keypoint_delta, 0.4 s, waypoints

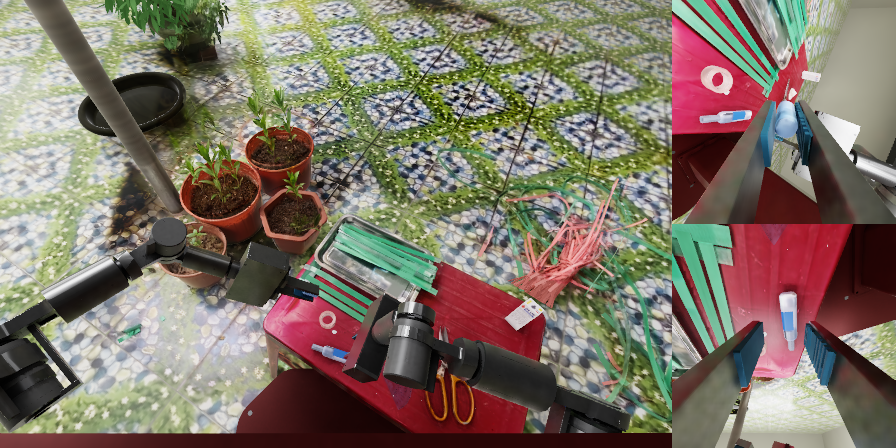R 41 722 194, -24 96 11, -42 0 -91, 37. L -55 655 293, 87 48 -7, 48 -86 17, 17. Base. Camera 815, 0 81 59, 100 0 0

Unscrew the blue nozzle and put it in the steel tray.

R500500500498500496502500504 L500500500498504499503496501 B500501477
